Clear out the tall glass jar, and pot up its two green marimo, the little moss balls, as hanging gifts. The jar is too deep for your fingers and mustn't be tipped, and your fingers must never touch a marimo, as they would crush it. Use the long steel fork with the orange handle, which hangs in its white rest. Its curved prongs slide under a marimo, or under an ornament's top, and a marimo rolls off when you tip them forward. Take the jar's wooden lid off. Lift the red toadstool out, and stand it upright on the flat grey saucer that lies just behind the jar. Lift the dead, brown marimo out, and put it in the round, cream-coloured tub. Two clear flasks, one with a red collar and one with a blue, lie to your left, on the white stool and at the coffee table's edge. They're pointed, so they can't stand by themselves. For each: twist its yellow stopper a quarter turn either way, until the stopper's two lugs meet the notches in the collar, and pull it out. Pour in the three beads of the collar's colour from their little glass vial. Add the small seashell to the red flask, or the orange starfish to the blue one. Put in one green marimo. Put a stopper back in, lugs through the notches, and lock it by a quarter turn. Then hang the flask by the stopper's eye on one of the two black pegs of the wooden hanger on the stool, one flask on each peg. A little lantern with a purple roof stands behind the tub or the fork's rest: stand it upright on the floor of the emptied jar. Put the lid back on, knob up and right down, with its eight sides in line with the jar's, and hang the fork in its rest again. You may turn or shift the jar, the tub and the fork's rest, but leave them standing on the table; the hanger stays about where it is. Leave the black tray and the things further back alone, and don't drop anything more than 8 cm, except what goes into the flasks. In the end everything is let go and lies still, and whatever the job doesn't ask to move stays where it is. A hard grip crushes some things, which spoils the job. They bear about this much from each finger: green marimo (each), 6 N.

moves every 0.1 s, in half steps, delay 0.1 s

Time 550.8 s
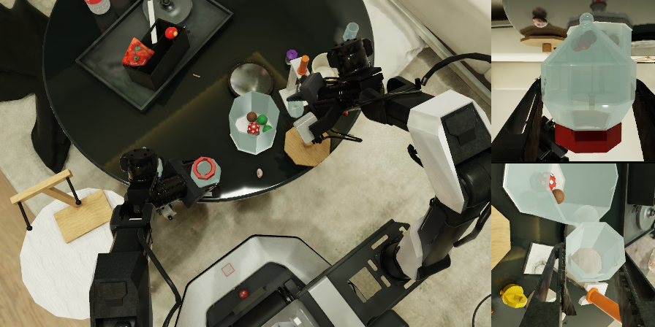C574 R532702345434572521448437558031 L484727314565558549439501579066

R563526540472524514490
R563528540470524513490
R563530540470524513490
R561532541472524511490
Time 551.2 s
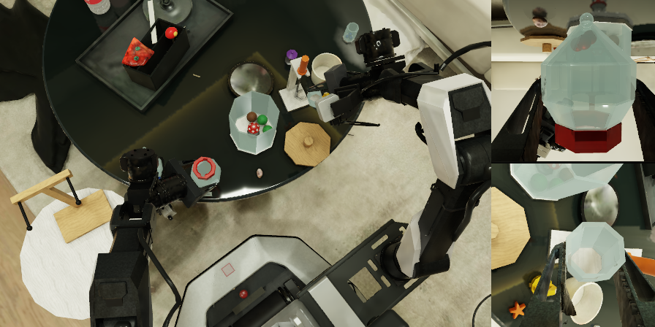C574 R544706352430570517464446576031 L484727314565558549439501579066

R560536540472524511490
R557538541472524514490
R555540539472524514490
R555542539472524511490
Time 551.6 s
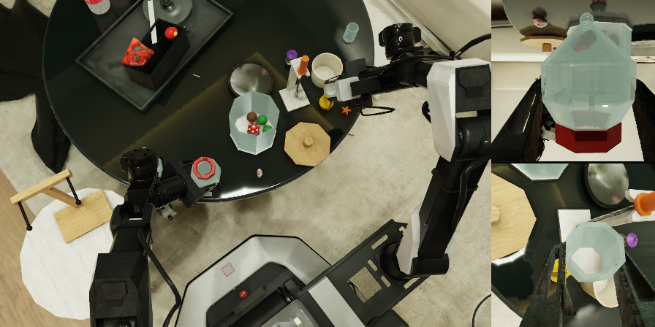C574 R554712359427566515481458589031 L484727314565558549439501579066

R554542538472522511490
R553544540473522512490
R551548541473522512490
R550550540474520511490
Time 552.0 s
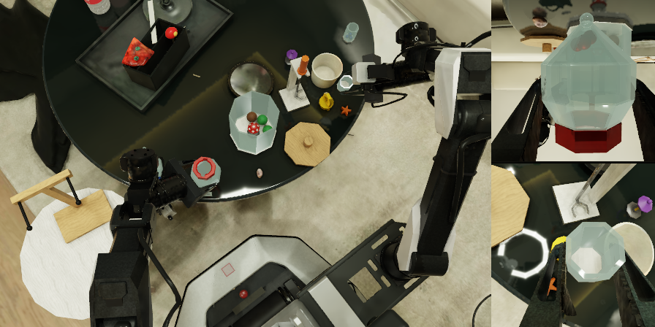C574 R564719366424563515497474597031 L484727314565558549439501579066

R547552538476520512490
R544554538476520512490
R539558537477518510490
R533558533480514510490
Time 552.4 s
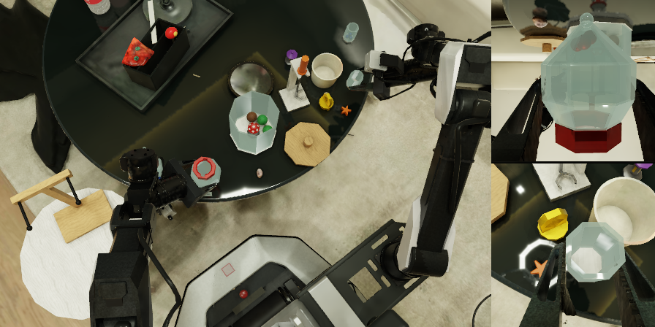C574 R571727373421559515510488599031 L484727314565558549439501579066

R522542521487510508490
R512538511492506504490
R505534506
R504534505
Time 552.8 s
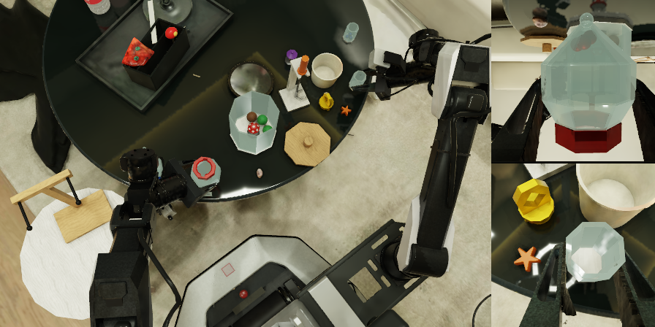C574 R576737377419557515517499598031 L484727314565558549439501579066

R503530502
R503522502497502500490
R503518502
R503516502
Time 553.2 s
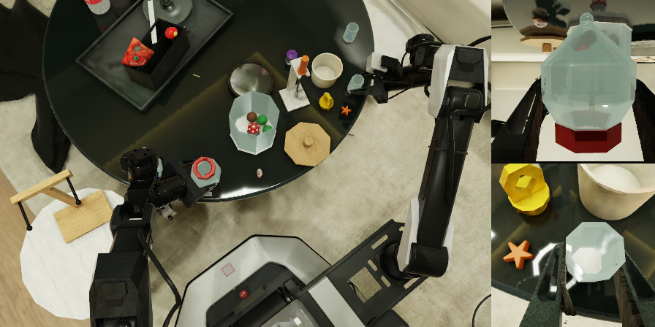C574 R576742377419557515518500598031 L484727314565558549439501579066

R503516502
R502514501
R503512500
R503510500
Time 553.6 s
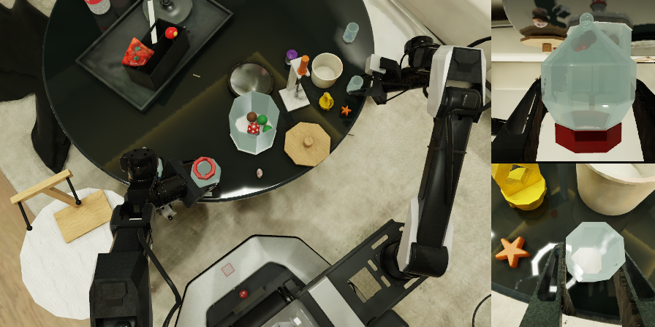C574 R576744378419557515518499598031 L484727314565558549439501579066

R503506500499500502520
R501504498500500500520
R502502501500502500516
hold
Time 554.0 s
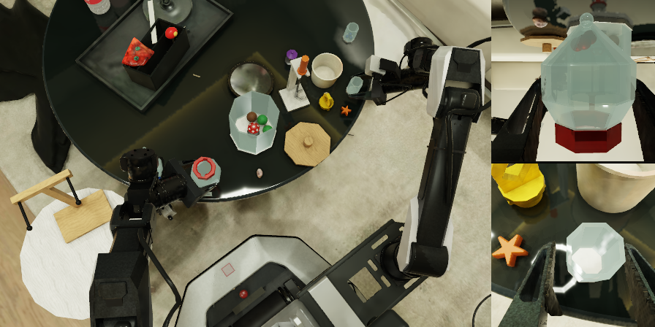C574 R576745378419557515518499598048 L484727314565558549439501579066

hold
hold
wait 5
R500454497
R498408496
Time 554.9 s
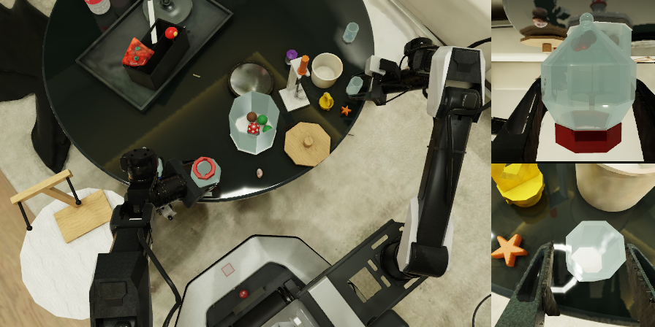C574 R576746378419557515518500598050 L484727314565558549439501579066

R487408480501512498482
R478434463501522496482
R464464438499524494489
R455474433498524496500
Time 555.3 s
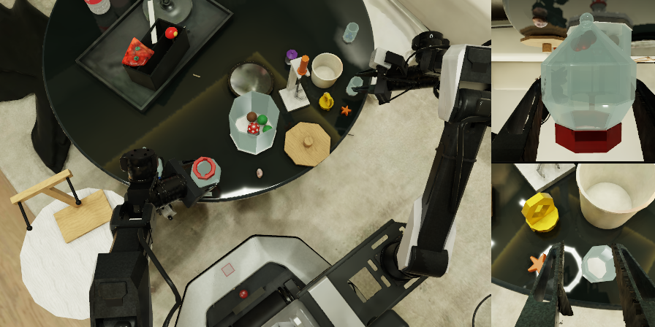C574 R575732373422558523530502595034 L484727314565558549439501579066

R452480434498526496500
R453482437499526494500
R450486437499526494500
R450488437498526496500
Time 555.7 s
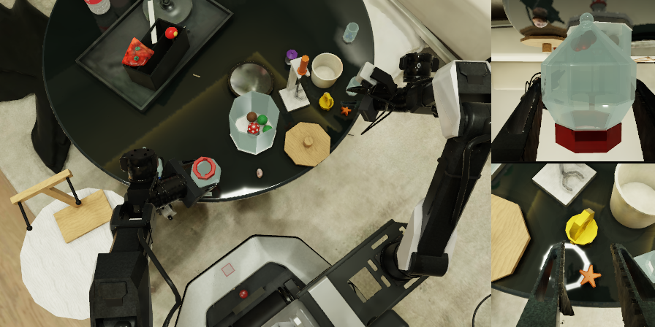C574 R567730362430561537550505587033 L484727314565558549439501579066

R447490437498526496500
R447492437498526496500
R443496439498526496500
R443498439496526495500
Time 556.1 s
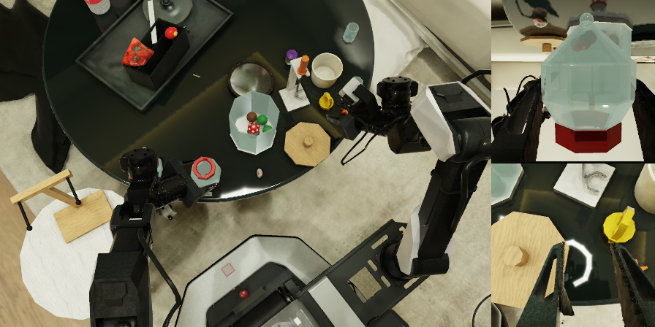C574 R558729352442564550568505573033 L484727314565558549439501579066

R440500440496526495500
R439500441498524496500
R436504442497524498500
R437508445495524496500
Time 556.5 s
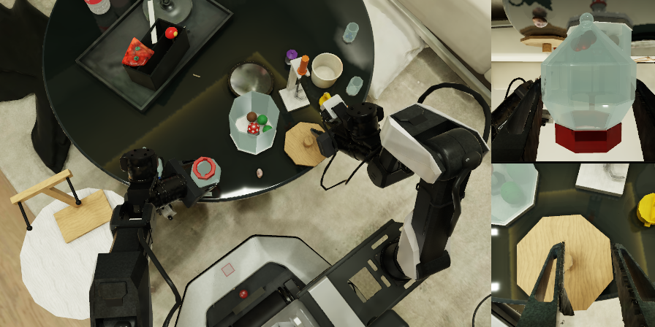C574 R549729342457568560584505555033 L484727314565558549439501579066

R433508447496524495500
R433508449496524495500
R429508451495524496500
R429510454495524496500
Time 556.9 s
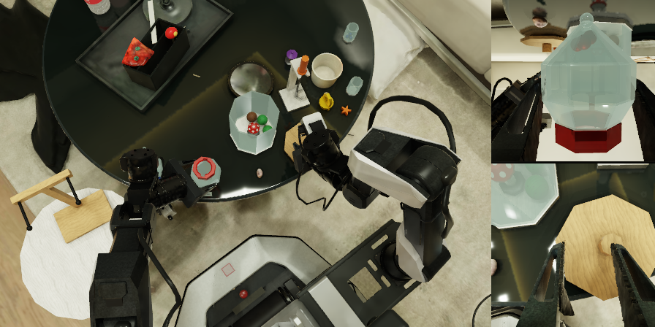C574 R538731333473571565594505534033 L484727314565558549439501579066

R429512459496524495500
R429518459496526495500
R449512474498512496500
R454514478498508496500
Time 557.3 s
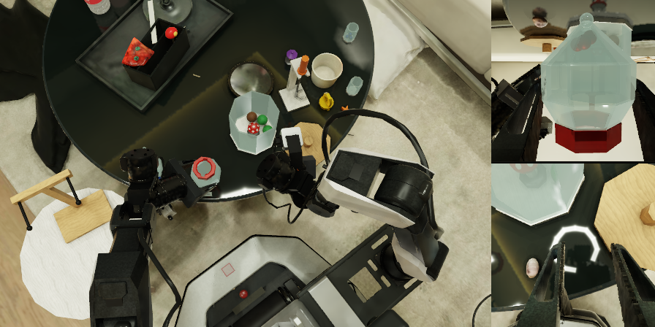C574 R527733325487573567599504514033 L484727314565558549439501579066

R462514481497518498500
R454516478495516496500
R468510486498506496500
R476510492500504497500
